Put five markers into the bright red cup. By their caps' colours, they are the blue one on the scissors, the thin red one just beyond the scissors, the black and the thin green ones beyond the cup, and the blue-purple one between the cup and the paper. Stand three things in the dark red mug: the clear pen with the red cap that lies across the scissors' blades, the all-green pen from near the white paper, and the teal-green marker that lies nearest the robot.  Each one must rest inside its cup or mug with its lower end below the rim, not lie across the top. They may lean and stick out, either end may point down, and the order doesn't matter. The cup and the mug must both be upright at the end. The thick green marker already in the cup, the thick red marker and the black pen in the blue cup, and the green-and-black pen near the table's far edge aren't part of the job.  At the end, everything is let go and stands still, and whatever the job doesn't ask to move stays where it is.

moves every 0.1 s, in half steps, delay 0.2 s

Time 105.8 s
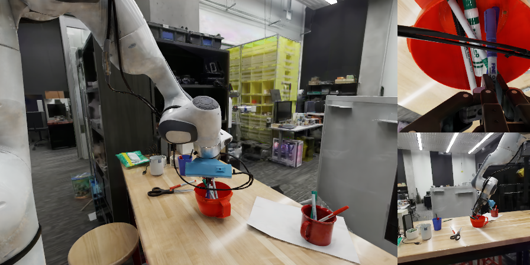C511 R512580423505589546401499514009e441452338

R504508507500498497526
R504506507499498499524
R504504507499498499514
R501478504496504499505
R499452504492510500500
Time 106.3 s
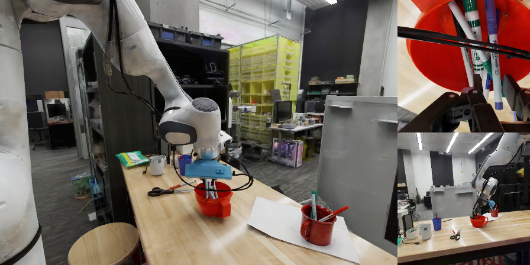C511 R512581423506589546401499514032e441452338

R488430521487520502500
R482428527489522503500
R467422540487526504500
R467438532487524504500
R460466545485528507500
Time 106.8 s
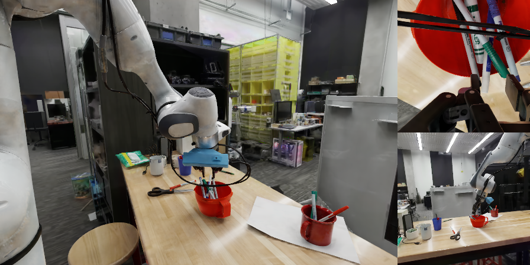C511 R512574427510591541402501521035e439451336

R457490556482532510500
R460506562482532510500
R463524570482534513500
R469540576480536515500
R479544568479534513500
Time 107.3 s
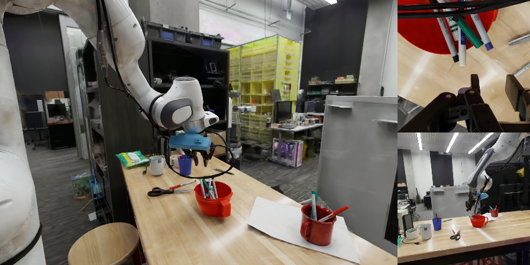C511 R505568437514594532407501537035e436451336

R482552571479536513500
R484558571476538513500
R489554564478536512500
R491560564478536512500
R493562565478536512500
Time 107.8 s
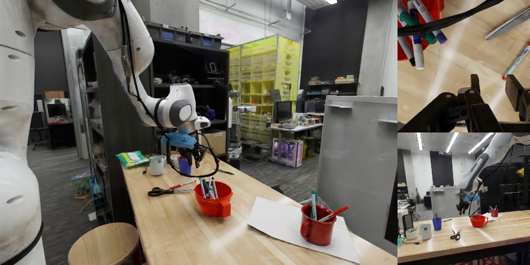C511 R497575450511597521416498555035e443455346

R496562562479536510500
R497564561479534507500
R500562555480530506500
R501558548480526506500
R504550540482522505500
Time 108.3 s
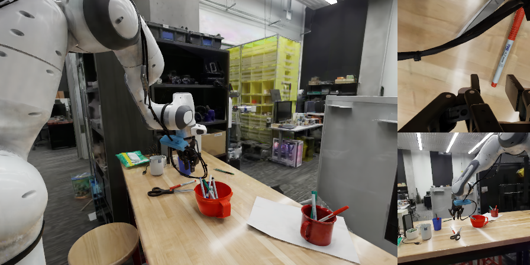C511 R492585462505599511429496570035e448463359

R506540531484520502500
R509528520486516500500
R509524511487514499500
R510522504487512499500
R508522500487512499500
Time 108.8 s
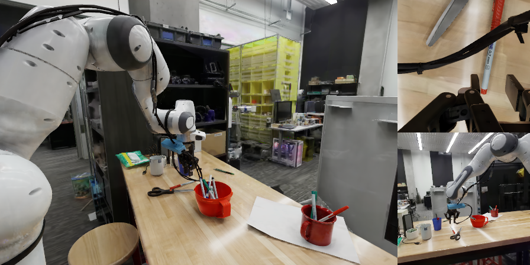C511 R490592470501600506436496577035e452471368

R507522498489510500500
R506522500489510500500
R506522500489510500500
R504520499489510500500
R504514496490508499500
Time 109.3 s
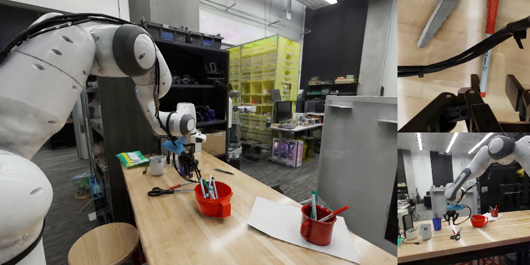C511 R490596471500600505439496579035e453474370

R504510493490508499500
R505506491491506497500
R505502491491506497500
R507502490491506497500
R507502490491506497500
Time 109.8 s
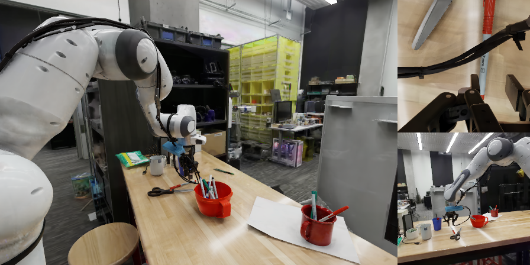C511 R490597472499600504440496580035e453475372

R505504491491504497500
R504502496493502499500
R503502497
hold
hold
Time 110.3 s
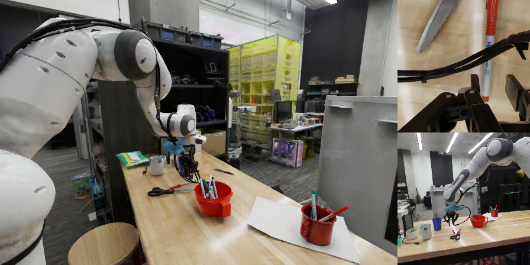C511 R490598471500600500442499582035e452475373

hold
hold
hold
hold
R501506501
R501512501
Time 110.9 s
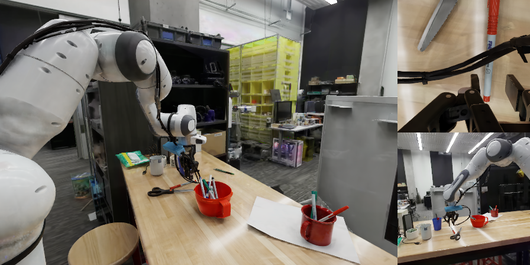C511 R491598471500600500442500581035e452476373

R503514503
R504518504
R506520506
R506518506
R504520507
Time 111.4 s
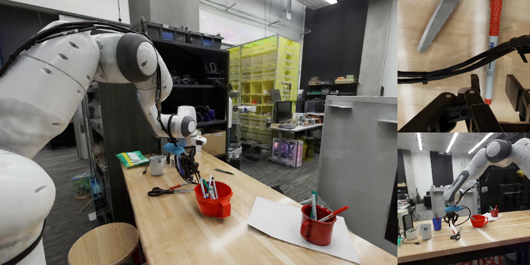C511 R491600471500600499442501581035e453477374

R504520507
R504520507
R500500500500500500500
R500500500
hold
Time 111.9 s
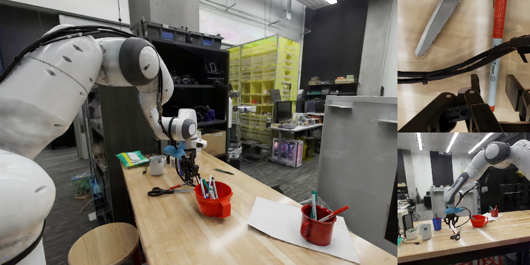C511 R491603471499600498442502581035e454478375

hold
R500498500500500500466
R500498500500500500466
R500498500500500500470
R499498499500500500480
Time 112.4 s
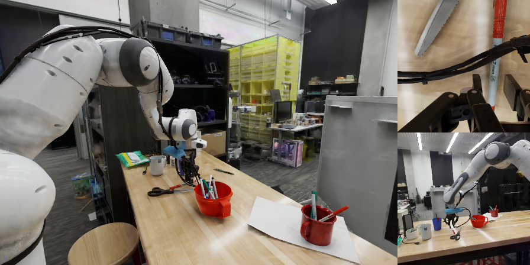C511 R491603471499600498442502581026e454479375

R499498499500500500490
hold
R497500497
hold
hold
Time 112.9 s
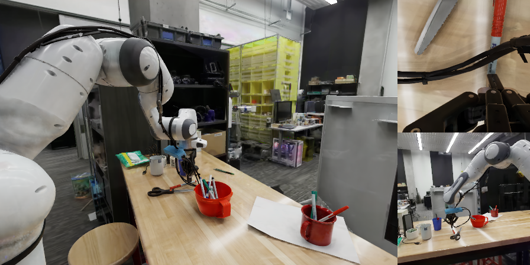C511 R491602471499600498442502581000e454479375

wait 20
R501498501500500500514
R501496501
R501496501500500500524
R500494503500500500515
R501494504500500500514
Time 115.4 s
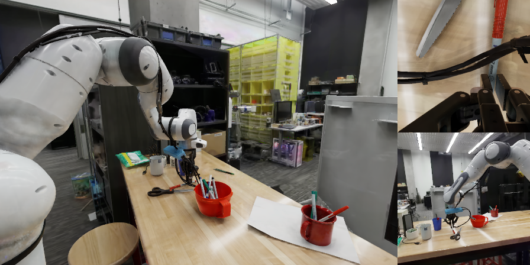C511 R491603470499600497442502581013e453478375

R501494504501500499505
R503494506
R503492506
R503494506
R503494506
R501496504
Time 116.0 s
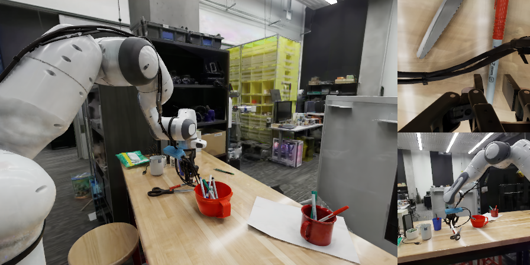C511 R491603470499600497442502581029e453478375

hold
hold
R501508501501502501500
R501512501503504500500
R501516501
R500520503506504500500
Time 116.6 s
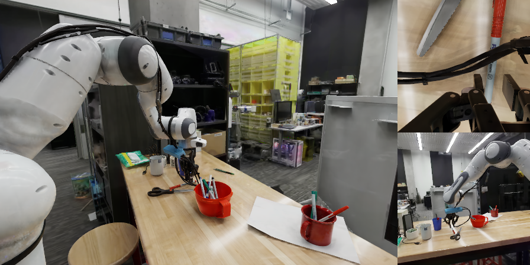C511 R491602470500600497442502582029e453478375

R500522506506502500500
R500522506
R502524507
R500524508
R502526510
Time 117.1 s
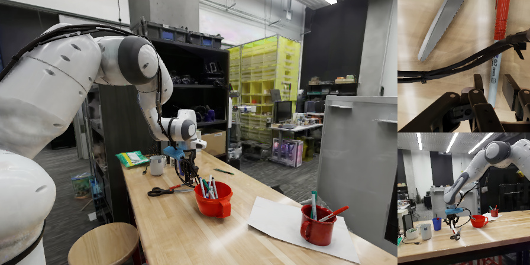C511 R491603469500600498443502582029e453478375

R500528511
R502526513504502501472
R502522513504500501472
R503520511504500501476
R502520510504500501486
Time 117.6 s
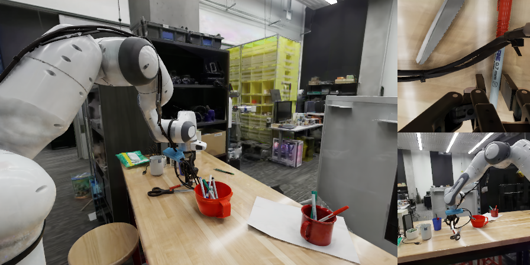C511 R491605469500600498444502583020e453478375

R502520510503500500492
R502520510503500500492
R502518510503500500492
R502518507
R500500500
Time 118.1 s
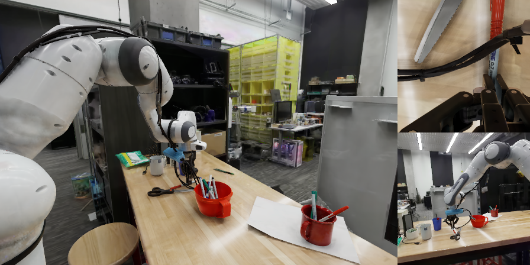C511 R491605470500600499444501583008e453478375

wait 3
R501476499507494501492
R501450499511490503493
R507412487523480502493
R509376476531470505493
R515358459537464505493
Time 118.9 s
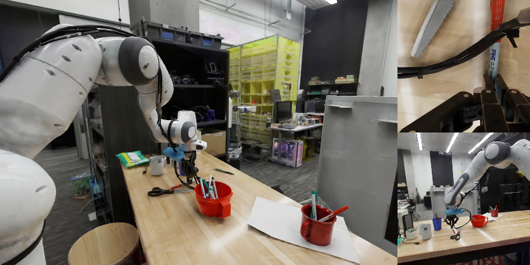C511 R492603471501600503442498582008e453477373

R516354443538462501492
R517366433540462496493
R514378430538460492492
R516390429539462488493
R518396429539462485493
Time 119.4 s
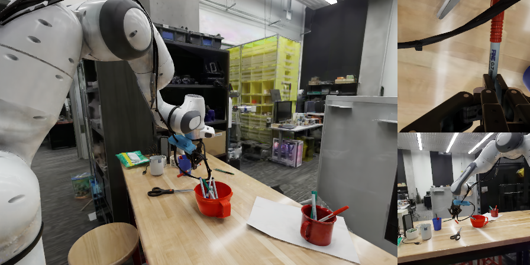C511 R498582468496596526429479567008e453465358

R523402427538464481493
R524406426539464477492
R528412424538466472493
R531416424538466470492
R534422424536470465493
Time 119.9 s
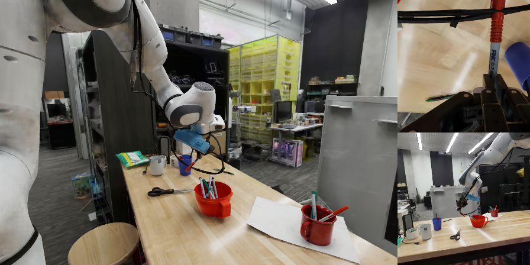C511 R505566458495586550417469546008e448456344

R532428423535470464492
R513444446525476471493
R513452443525476471493
R517458442525476468493
R513464452522478474493
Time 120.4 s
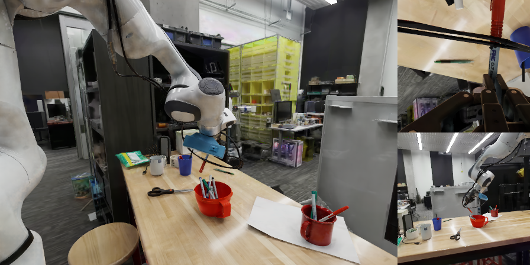C511 R514557444503574567407477530008e440451336

R515478453522480474493
R511488460521482476493
R505494466521484476492
R504494470519484477493
R501486482517486480493
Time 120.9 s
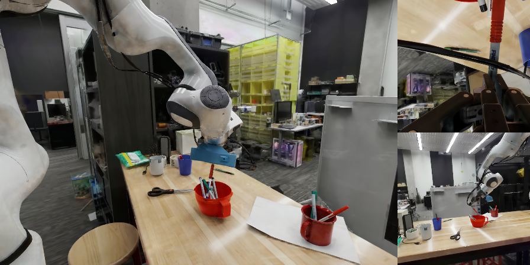C511 R519557435508567574403487522008e437450333

R498484490515486484492
R496484499514488486493
R494486503512488487493
R496488504512490487493
R496490504514490488493
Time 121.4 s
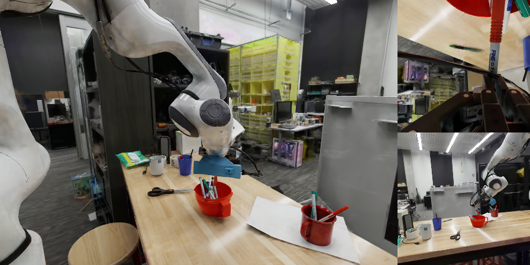C511 R521561429511562578402494518008e438450332

R497492506514490488493
R499490507513490490493
R500486511511490491493
R500482514510490493493
R500478517510492493493
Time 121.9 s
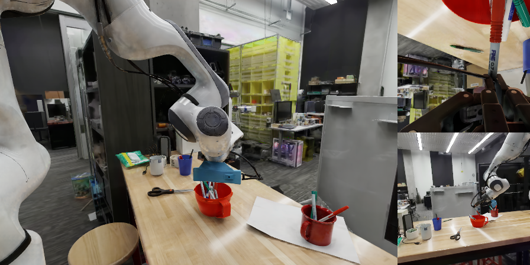C511 R520563427512559580401498517008e438450332

R500478517508492494493
R500476517508492494493
R502478513507494496493
R504482510506496497493
R503488506
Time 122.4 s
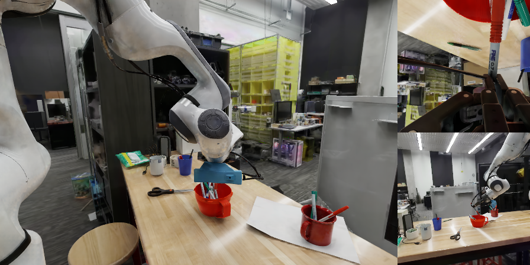C511 R520563428511558581401498514008e439450332

R499494504
R497498503
R496500501
hold
hold
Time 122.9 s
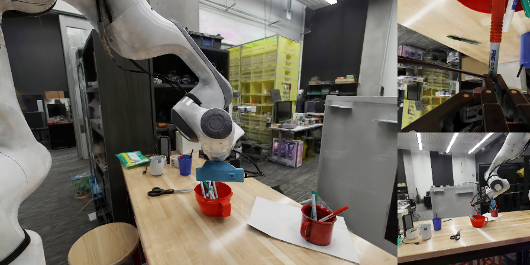C511 R521560429510555583401500512008e439450331

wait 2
R500524492
R498548484499502499493
R498570479
R497588477
R500584480
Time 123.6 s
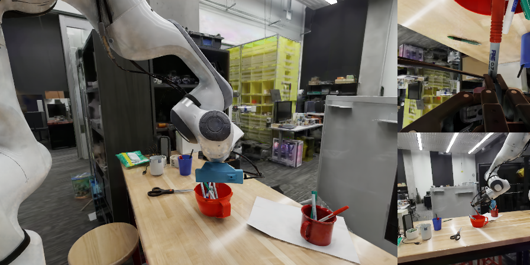C511 R520562428511555583401500513008e440450332

R501574484
R503556489
R504540493
R504528496
R506520497
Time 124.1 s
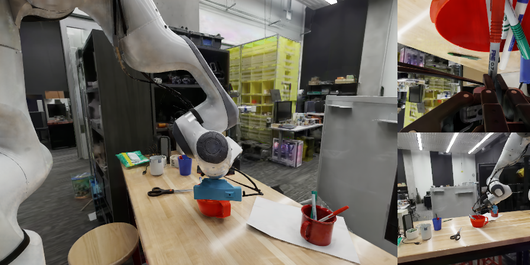C511 R519574425511556582401500514008e446452333

R506518500500500500527
R506518500501500501527
R506516500501500501525
R506512500500498500515
R504488490500498500505
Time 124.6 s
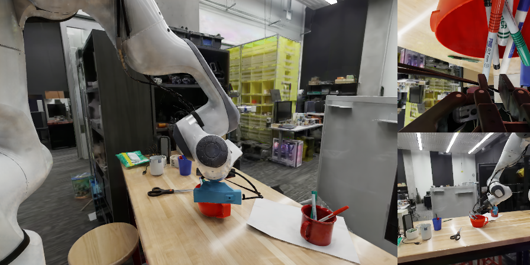C511 R519575425512556582401500514024e448452333

R502464483
R499428466500498500515
R492398453499498501516
R483378442500498503540
R475370437499500504540
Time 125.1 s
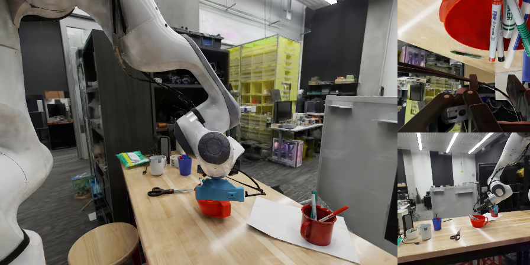C511 R521570423512555583401501514042e444452332

R471388441499500504538
R469410445496500504532
R471448461497498506522
R475478474496498507513
R481498482496498507500
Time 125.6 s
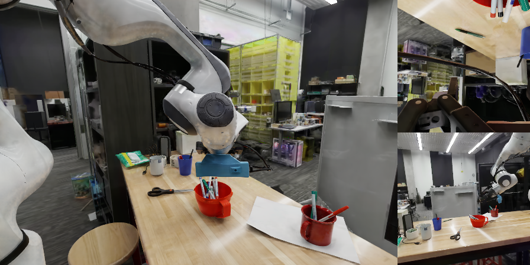C511 R521549416513554583401503514080e426448326

R486506486496498507500
R488508489497498509500
R490506490499498507500
R493502493
R496500496
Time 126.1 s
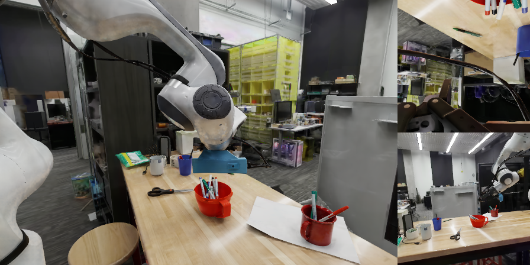C511 R519548414512555583401502514088e421448325

R496498499
R496498501
R496498501
hold
hold
